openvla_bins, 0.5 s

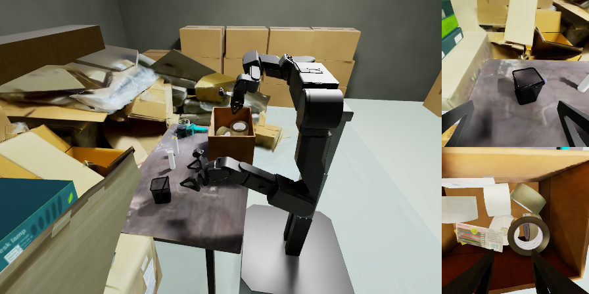R 73 -200 1215, -19 72 67, 8 -67 74, 45. L -137 112 890, -93 21 32, 15 -57 81, 99. Camera 793, 0 -83 -56

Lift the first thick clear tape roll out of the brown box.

151 148 135 132 149 90 117 128 128 128 128 128 128 252
